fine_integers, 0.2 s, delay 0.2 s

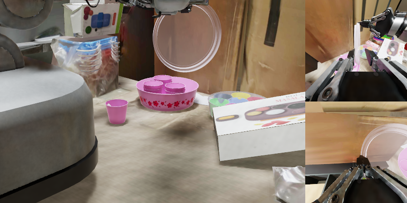R 537 -92 411, 90 42 -6, -4 -6 -100, 1. L 408 -13 382, 80 -46 -39, -50 -87 0, 30. Camera -413 -821 451, 68 66 -33, 69 -72 0
53686,-9201,41099,-14610,8884,-8873,148,40761,-1323,38186,23190,-6226,15397,3007

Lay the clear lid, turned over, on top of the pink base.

53684,-9189,41114,-14601,8864,-8871,0,41743,-1747,36287,23985,-6409,14160,3036
